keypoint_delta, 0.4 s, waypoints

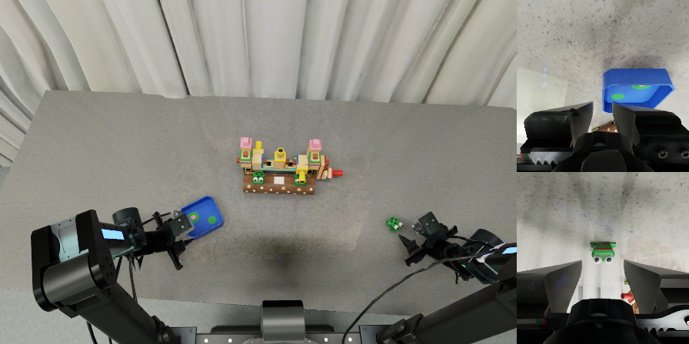R 413 891 226, -35 71 61, -87 0 -50, 49. L -217 878 219, 56 77 31, -48 0 88, 25. Camera 936, -2 90 43, 100 2 0

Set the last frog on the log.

R485523522504498504496498500 L500500500502500496498500504
